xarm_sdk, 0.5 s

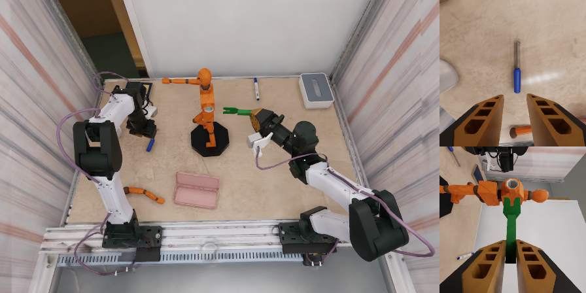R 321 -115 279, 71 70 3, -4 -1 100, 14. L 381 290 76, 5 1 -100, -25 -97 -2, 34. Camera -171 4 939, 50 -1 -87, -2 -100 0
right.set_servo_cartesian([321.0, -115.5, 278.7, 88.0, 1.1, 134.8])
right.set_gripper_position(125)
left.set_servo_cartesian([381.0, 290.5, 75.8, -178.9, -2.4, -14.8])
left.set_gripper_position(308)

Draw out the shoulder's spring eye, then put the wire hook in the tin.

right.set_servo_cartesian([321.0, -115.4, 278.7, 88.0, 1.1, 134.8])
right.set_gripper_position(0)
left.set_servo_cartesian([371.8, 290.1, 73.2, -179.8, -0.3, -14.9])
left.set_gripper_position(304)
